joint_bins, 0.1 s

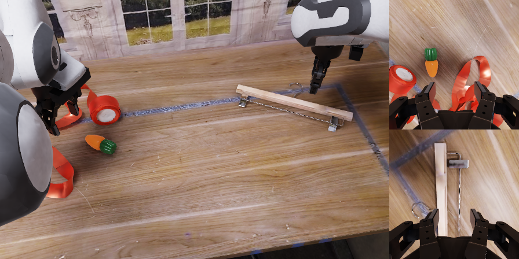R joints -17 33 7 -96 -5 128 67, 666 -383 139, -1 0 -100, -86 51 1, 49. L joints 7 17 -6 -113 2 130 83, 606 268 188, 0 0 -100, -79 61 0, 60. Camera -16 77 860, 62 -12 -78, -18 -98 0

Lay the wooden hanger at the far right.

done
